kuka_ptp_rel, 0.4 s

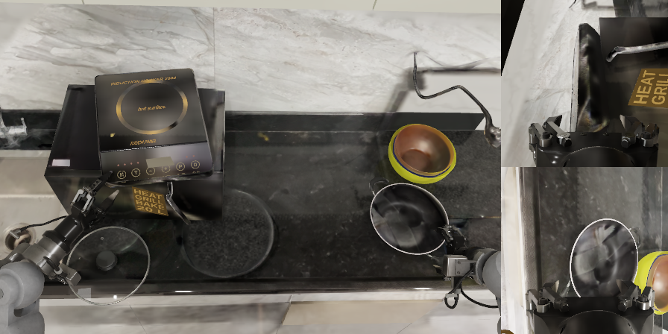R joints -30 -26 -5 100 22 6 -52, 438 -536 167, 53 3 -85, 85 -1 53, 86. L joints 52 -48 -48 -114 23 -23 41, 565 257 273, 83 -56 -1, -1 1 -100, 87. Camera 3 -1 1250, 53 -6 -85, -3 -100 5

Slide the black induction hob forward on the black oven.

R: GRIP(87.7)
L: PTP_REL {A1 -2.34, A2 -0.37, A3 2.65, A4 1.04, A5 1.34, A6 0.90, A7 -0.33}
L: GRIP(47.3)
